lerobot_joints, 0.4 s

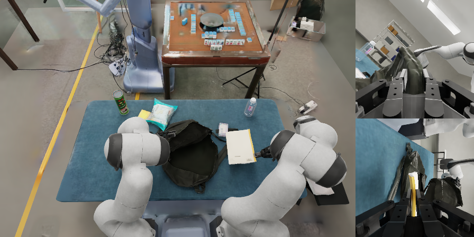R joints -31 24 -18 -121 39 80 64, 346 -409 165, -6 92 -38, 0 38 92, 7. L joints -37 33 47 -138 -102 55 68, 449 58 247, 7 -97 22, -71 11 69, 26. Camera -80 41 1226, 54 -1 -84, -3 -100 0
{"right_j1.pos": -31.1, "right_j2.pos": 24.4, "right_j3.pos": -17.6, "right_j4.pos": -120.7, "right_j5.pos": 39.1, "right_j6.pos": 79.9, "right_j7.pos": 63.6, "right_grip.pos": 8, "left_j1.pos": -37.1, "left_j2.pos": 32.7, "left_j3.pos": 47.3, "left_j4.pos": -137.9, "left_j5.pos": -101.6, "left_j6.pos": 55.3, "left_j7.pos": 67.8, "left_grip.pos": 30}

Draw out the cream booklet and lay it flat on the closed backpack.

{"right_j1.pos": -30.9, "right_j2.pos": 23.7, "right_j3.pos": -17.6, "right_j4.pos": -120.2, "right_j5.pos": 37.5, "right_j6.pos": 79.2, "right_j7.pos": 63.1, "right_grip.pos": 0, "left_j1.pos": -37.1, "left_j2.pos": 32.7, "left_j3.pos": 47.3, "left_j4.pos": -137.9, "left_j5.pos": -101.6, "left_j6.pos": 55.3, "left_j7.pos": 67.8, "left_grip.pos": 0}
